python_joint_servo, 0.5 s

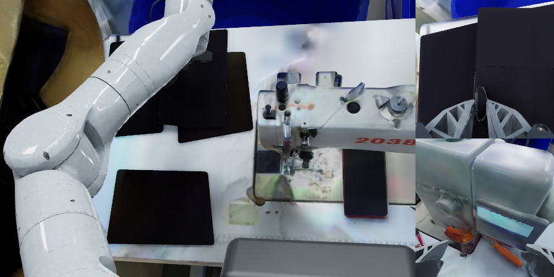R joints -131 -75 150 -123 9 28 71, 259 -403 168, 75 32 -58, 40 -92 2, 79. L joints 23 -57 -9 -60 -117 53 68, 568 316 59, 24 40 -88, 6 -92 -40, 9. Camera 3 -1 941, 40 21 -89, 10 -98 -19
right.servo_j([-2.279, -1.303, 2.621, -2.151, 0.165, 0.490, 1.239])
right.gripper.move(0.079)
left.servo_j([0.395, -1.003, -0.153, -1.048, -2.048, 0.917, 1.194])
left.gripper.move(0.009)

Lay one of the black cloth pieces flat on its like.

left.servo_j([0.386, -0.970, 0.022, -0.941, -1.917, 0.888, 1.145])
left.gripper.move(0.000)
